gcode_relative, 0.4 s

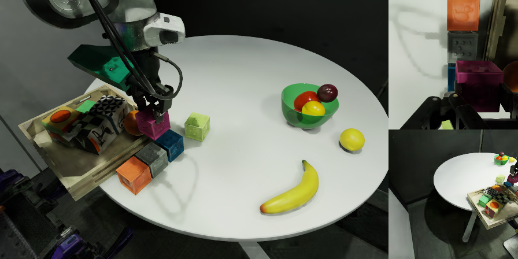R 472 -69 146, 2 0 -100, 3 100 1, 48. Camera 202 -407 492, 57 45 -69, 60 -80 -3

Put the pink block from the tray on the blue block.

G91 G1 X14.1 Y-9.8 Z-11.5 A0.0 B0.0 C0.0 S8.4
